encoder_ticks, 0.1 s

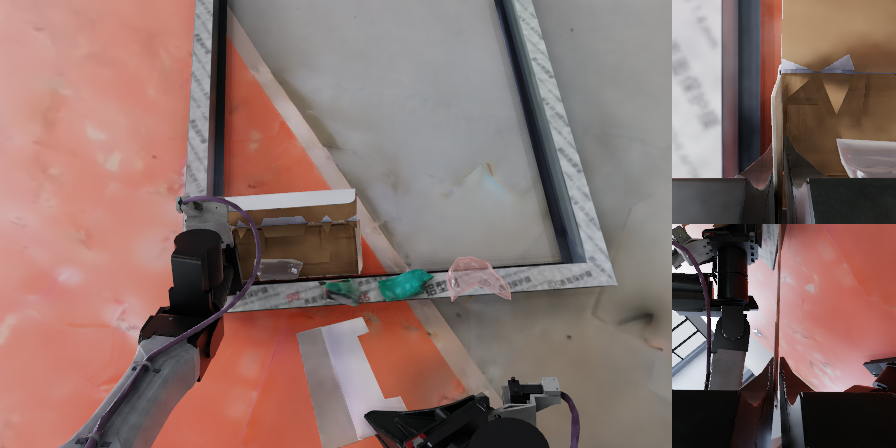R joints 32 56 58 -45 -7 102, 221 -31 254, 56 47 -68, -70 -18 -70, 2. L joints -6 108 60 7 -7 -7, 468 199 46, 76 4 -65, 7 -100 2, 2. Camera 222 16 810, 38 0 -93, 0 -100 0
2407,2682,2705,1533,1974,3214,2,1981,3273,2725,2129,1969,1963,2

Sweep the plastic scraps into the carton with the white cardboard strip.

2221,2695,2722,1470,1755,2987,0,1980,3268,2724,2129,1969,1963,1
